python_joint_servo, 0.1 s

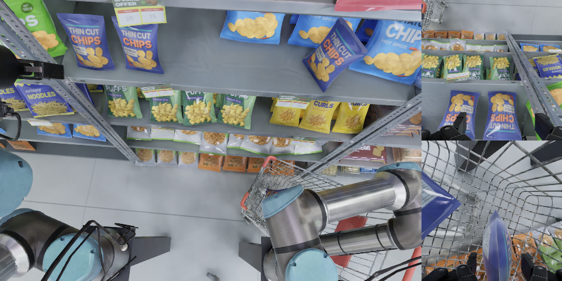R joints 17 17 114 -203 -73 -64, 251 -377 -631, 19 36 -91, 15 91 39, 62. L joints 72 -126 112 -102 -83 -16, 373 329 307, 45 -1 -89, 1 100 -1, 87. Camera 75 -41 840, 31 2 -95, 6 -100 0
right.servo_j([0.302, 0.288, 1.984, -3.540, -1.277, -1.120])
right.gripper.move(0.062)
left.servo_j([1.257, -2.194, 1.956, -1.783, -1.444, -0.281])
left.gripper.move(0.087)

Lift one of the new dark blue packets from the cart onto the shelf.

right.servo_j([0.314, 0.304, 1.964, -3.539, -1.274, -1.109])
right.gripper.move(0.023)
